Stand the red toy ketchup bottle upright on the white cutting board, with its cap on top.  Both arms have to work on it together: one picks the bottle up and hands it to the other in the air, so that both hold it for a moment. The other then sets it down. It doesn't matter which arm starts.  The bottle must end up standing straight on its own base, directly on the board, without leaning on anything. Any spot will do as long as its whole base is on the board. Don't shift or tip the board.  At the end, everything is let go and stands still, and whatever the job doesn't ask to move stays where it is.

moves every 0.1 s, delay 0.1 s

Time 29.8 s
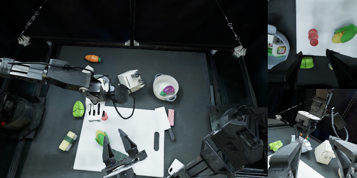C564 R480645285456479587584455531049 L465667313506600501506500400045

L504491500500500497500
L504491500500500497500
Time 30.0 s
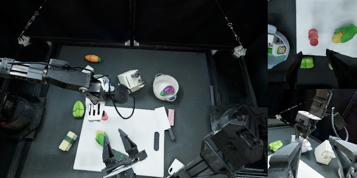C564 R480645285456479587584455531049 L466667313507600501506500400045

L503493500
L502496500
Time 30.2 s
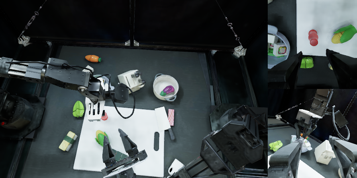C564 R480645285456479587584455531049 L466666313508600501506500400045

L501498501
hold
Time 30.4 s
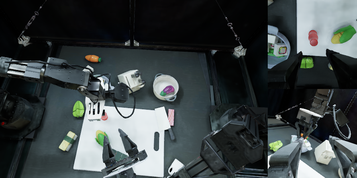C564 R480645285456479587584455531049 L466665313509600501506500400045

hold
hold
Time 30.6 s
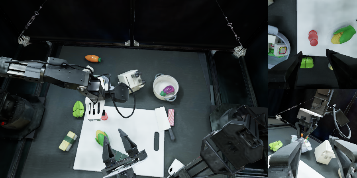C564 R480645285456479587584455531049 L466665313509600501506500400045

hold
hold
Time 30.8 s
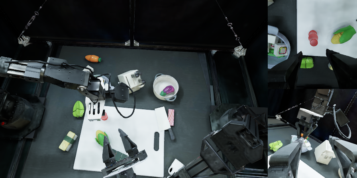C564 R480645285456479587584455531049 L466665313509600501506500400045

hold
hold
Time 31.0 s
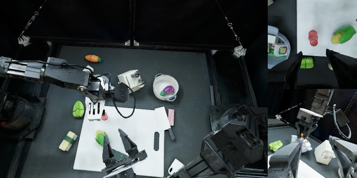C564 R480645285456479587584455531049 L466665313509600501506500400045

hold
hold
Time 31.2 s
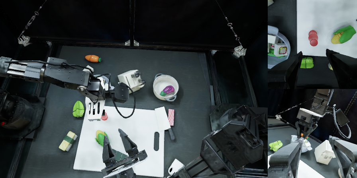C564 R480645285456479587584455531049 L466665313509600501506500400045

hold
hold
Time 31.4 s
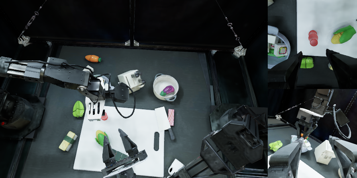C564 R481645285456479587584455531049 L466665313509600501506500400045

hold
hold
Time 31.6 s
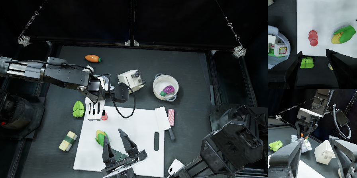C564 R481645285456479587584455531049 L466665313509600501506500400045

done
